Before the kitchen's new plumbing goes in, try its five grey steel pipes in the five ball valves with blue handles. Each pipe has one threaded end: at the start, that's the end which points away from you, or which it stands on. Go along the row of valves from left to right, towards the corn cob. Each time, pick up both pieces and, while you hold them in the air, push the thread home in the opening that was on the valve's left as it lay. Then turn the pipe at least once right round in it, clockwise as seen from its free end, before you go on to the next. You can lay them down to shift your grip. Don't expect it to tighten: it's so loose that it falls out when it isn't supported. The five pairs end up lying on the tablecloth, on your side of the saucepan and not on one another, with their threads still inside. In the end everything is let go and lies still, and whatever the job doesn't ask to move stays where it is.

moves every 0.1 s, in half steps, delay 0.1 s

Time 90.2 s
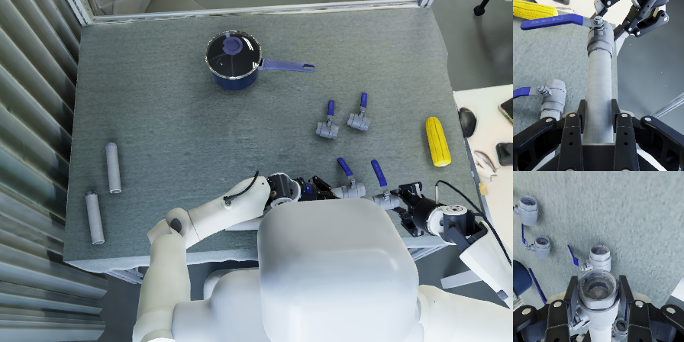C571 R586791331467581549511554417043e632726250 L553793328578562500489514598033e451751298

R523538487484508499490e505492516 L524526494536508502490
R523538487484506499490 L522528493536508502490
R519540489484506501490 L518530493536506502490
R514540493484506501490 L516532495538506502490
R510540493484504499490e498504526 L512532495538504502490e510506495
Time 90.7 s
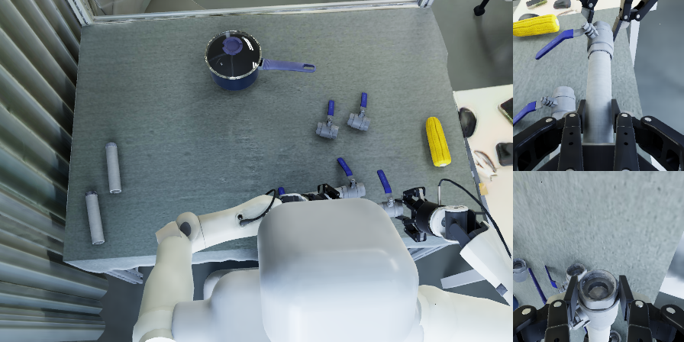C571 R590801329470587538505542409043e632727253 L557801328576563518495478597033e455753296

R508538495484502499490e500502530 L510532497536504502490e510506493
R506536498490500499490 L508532497538504500490
R502536500 L506532498536502500490
R500526496 L504522494520502499490
R502520498e501498510 L504516494508500499490
